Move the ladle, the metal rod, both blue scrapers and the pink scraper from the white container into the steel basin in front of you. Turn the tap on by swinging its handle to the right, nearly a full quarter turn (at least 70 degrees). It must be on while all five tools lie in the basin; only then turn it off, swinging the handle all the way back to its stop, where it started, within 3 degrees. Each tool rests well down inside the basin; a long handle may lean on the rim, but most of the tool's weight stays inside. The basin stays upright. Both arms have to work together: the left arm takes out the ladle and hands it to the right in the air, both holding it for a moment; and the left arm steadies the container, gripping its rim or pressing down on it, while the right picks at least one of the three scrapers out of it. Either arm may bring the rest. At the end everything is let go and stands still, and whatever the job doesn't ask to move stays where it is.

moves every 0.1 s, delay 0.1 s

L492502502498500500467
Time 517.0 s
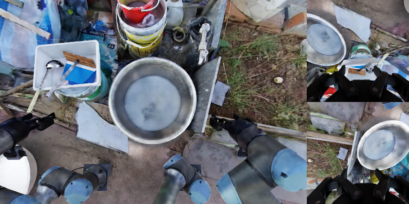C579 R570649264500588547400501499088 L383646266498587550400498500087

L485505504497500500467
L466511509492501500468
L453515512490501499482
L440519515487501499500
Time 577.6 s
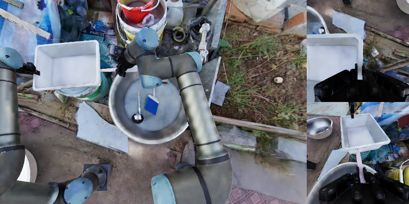C579 R453673327447585505511500599015 L334686327517599501402517491014

R540541501500499499490 L500500500500500500535
R532549501 L500499500500500500535
R528553501 L500499500500500500526
R522562500500499499490 L499495500500500500515
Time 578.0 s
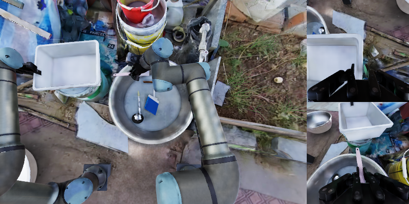C579 R467689327448585505510500599015 L334686327517599502402517491040

R518568500 L498491499
R514572500 L496480499
R514573500 L495473499
R513574500 L494467498
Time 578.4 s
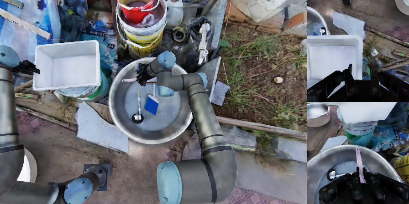C579 R473713327449586504509500600015 L333680327517599502402517491049

R513573500 L493469496
R512573500 L493471489
R513573500 L494474484
R513574500 L496478475
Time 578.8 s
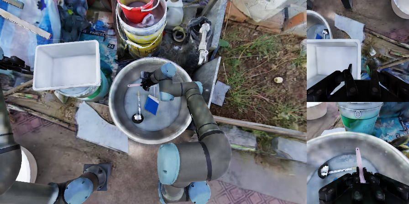C579 R477740327449586504509500600015 L331669325517599502402517491049

R513573500 L496478471
R510564499 L496481468
R508554499 L496483470
R504540499 L497488477
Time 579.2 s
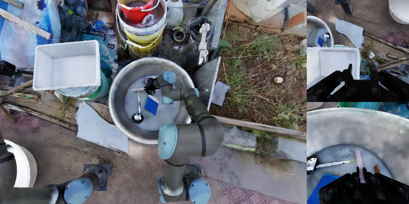C579 R482765327449586504509500600015 L330661315517599502402517491049

R502532500 L498492484
R500517500 L499497493
R500506501 L500500496
hold
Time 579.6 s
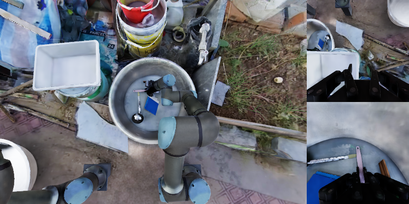C579 R482776327449586504509501600015 L329658310517599502402517491049

hold
hold
hold
hold
R501499500501500500520
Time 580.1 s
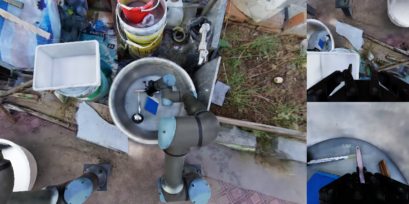C579 R482776327449586504509501600015 L329658310517599502402517491049

R501499500501500500520
R502493500500500500520
R503486500500500500510
R508469501
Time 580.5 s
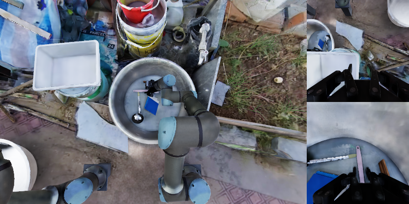C579 R483775327449586504509500600035 L329658310517599502402517491049

R511458500
R513448500
R513447499
R514444500501497499517
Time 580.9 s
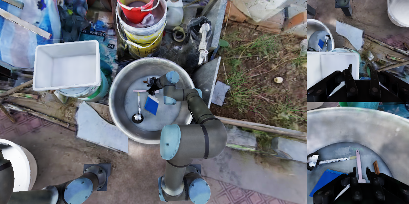C579 R486760327449586504509500600035 L329658310517599502402517491049

R514442500502495498517
R516432501504487496516
R518424500505482494500
R519418500506476493500
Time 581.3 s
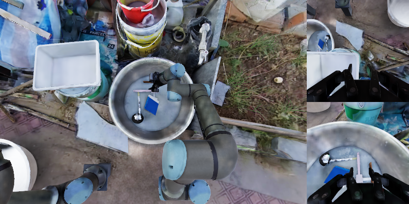C579 R492737327451587502499498600052 L329658310517599502402517491049

R519419500506476492500
R519419500507475492500
R519419500507475492500
R518419499507474492500
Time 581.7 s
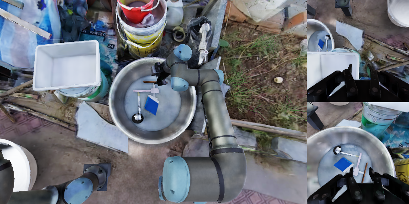C579 R499708327461592495468492594052 L329658310517599502402517491049

R519419500506475492500
R519420500506475492500
R520421500507475492500
R526430502507475492500
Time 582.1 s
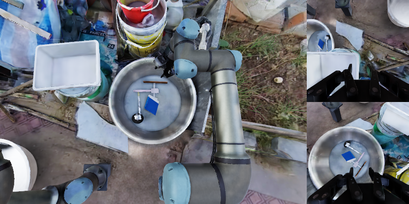C579 R506679327473596491439490579052 L329658310517599502402517491049

R532440504506476493500
R540456508505478493500
R544467509505479494500
R550481511505481494500
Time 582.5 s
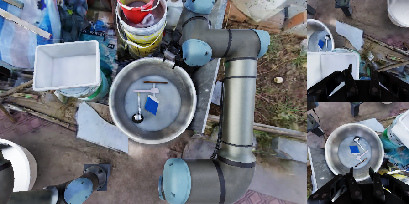C579 R518658329484598492418491556052 L329658310517599502402517491049

R553487512504482494500
R559497514504483494500
R562501516504483495500
R563504516504484495500
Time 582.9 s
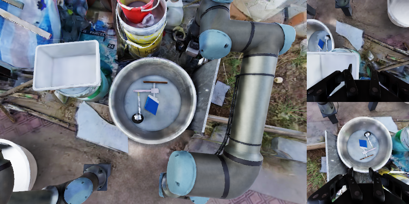C579 R538653333493600495406495535052 L329658310517599502402517491049

R560504515504484495500
R546503512503488496500
R532503508502491497500
R514502504501497499500
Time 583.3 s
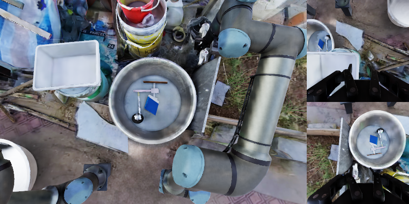C579 R558654338499600499402499517052 L329658310517599502402517491049

R506502502
hold
hold
hold
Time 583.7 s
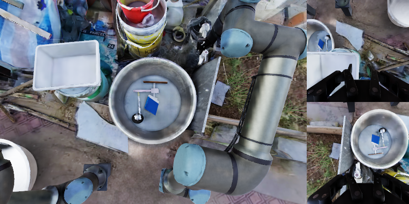C579 R560655339500600500401500516052 L329658310517599502402517491049

hold
R501503500500500500476
R503508500500500500476
R508518501500500500478
R511525502500499500493
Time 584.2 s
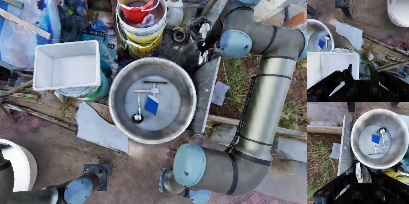C579 R561657339500600500401500516032 L329658310517599502402517491049

R509526502
R506523502
R502518501
R501516500
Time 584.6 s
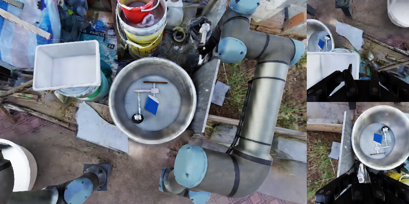C579 R564666339500600500401500515028 L329658310517599502402517491049

R500509500500500500472
R500504500500500500472
R500500500500500500475
R500500500500500500490
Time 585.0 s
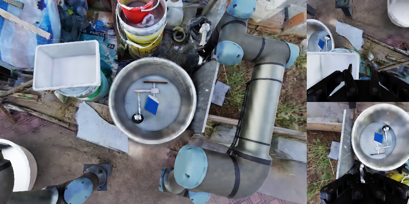C579 R564669339500600500401500515010 L329658310517599502402517491049

R500500500500500500492
R500500500500500500492
R500500500500500500492
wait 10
R501500500500494500492
R503500500500489500492
R506500500500478500492
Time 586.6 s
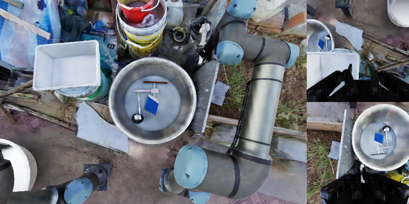C579 R565669339500600500401500511009 L329658310517599502402517491049

R508500500500473500492
R509500502500467500492
R509500502500467500492
R509500503500466500492
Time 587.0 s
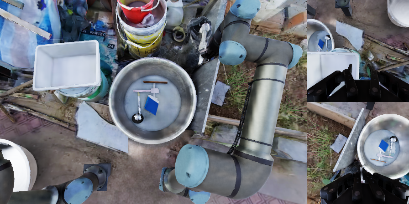C579 R567669339500600500403500477009 L329658310517599502402517491049

R509500504500466500492
R508500505500466500492
R508500506500466500492
R507500507500467500492
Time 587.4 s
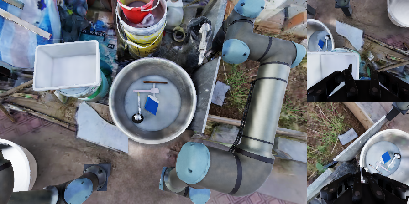C579 R570669341500600500421500438009 L329658310517599502402517491049

R506500507500467500492
R505500508500469500492
R504500508500470500492
R503500507500476500492
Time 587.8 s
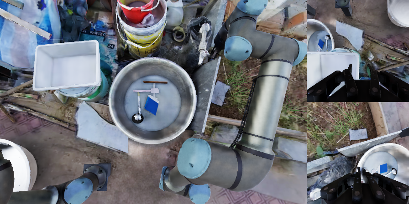C579 R572669343500600500453500412009 L329658310517599502402517491049

R502500506500480500492
R501500504500490500492
R501500502500496500492
hold
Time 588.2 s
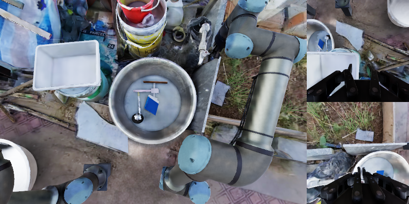C579 R573669345500600500473499404009 L329658310517599502402517491049

hold
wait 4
R500500499500506500492
R499500498500512500492
R498500495500522500492
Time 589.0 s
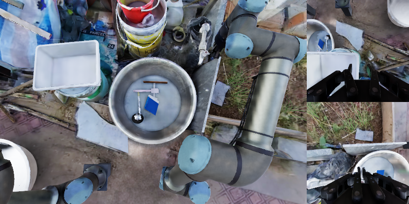C579 R573669345500600499469499405009 L329658310517599502402517491049

R497500493500528500492
R495500493500534499492
R494500493500535499492
R493500493500536499492
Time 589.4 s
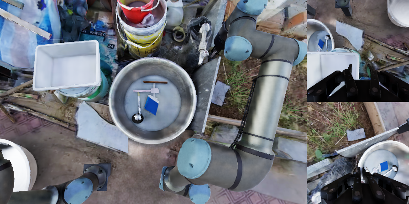C579 R572669342500600499437499422009 L329658310517599502402517491049

R492500494501535500492
R491500495500535500492
R491500496500535500492
R490500497500535500492
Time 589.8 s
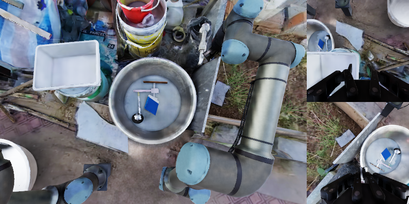C579 R569669340500600500409500458009 L329658310517599502402517491049

R490500498500534500492
R491500499500532500492
R491500500500531500492
R492500501500525500492
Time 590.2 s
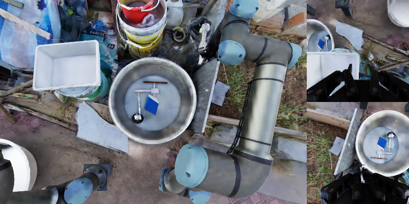C579 R566669339500600499400500500009 L329658310517599502402517491049

R494500501500520500492
R496500501500510500492
R498500501500504500492
R498500501
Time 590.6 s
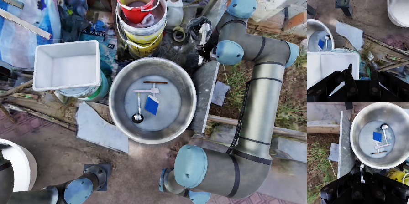C579 R564669339500600500402500522009 L329658310517599502402517491049

R498500501
R498500501
R498500501
R498500501
R498500501
R498500501
R498500501
R498500501
R498500501
R498500501
R498500501500500500521
R498499501500500500521
R498499501500500500521
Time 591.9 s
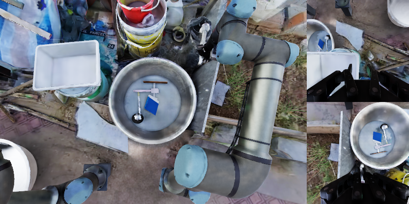C579 R564668339500600500402500522015 L329658310517599502402517491049

R499500500500500500510
R500490500500497500500
R501480500500494500500
R501471500500494500540
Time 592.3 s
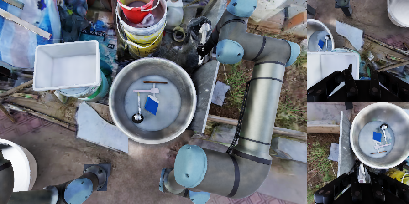C579 R564666339500600500402500520030 L329658310517599502402517491049

R501473500500496500540
R501472500500498500540
R501472500500499500540
R500483500499500500532
